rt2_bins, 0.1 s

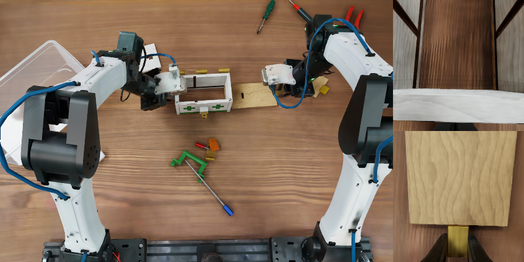R 423 -223 16, -3 28 -96, 100 8 -1, 16. L 404 93 21, 3 -57 -82, -100 -6 0, 0. Camera 62 27 786, 31 0 -95, -2 -100 0

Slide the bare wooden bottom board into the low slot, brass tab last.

0 128 129 128 128 128 128 217 128 128 128 128 128 128 255
